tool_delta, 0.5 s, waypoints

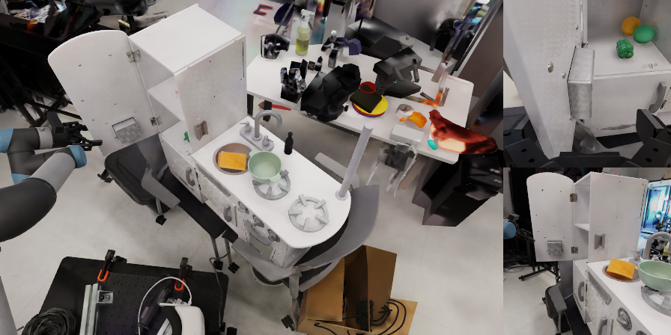R -593 972 848, 70 50 51, 59 0 -80, 85. Camera 1304, -1 81 58, 100 1 0

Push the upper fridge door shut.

R503532496499500502499
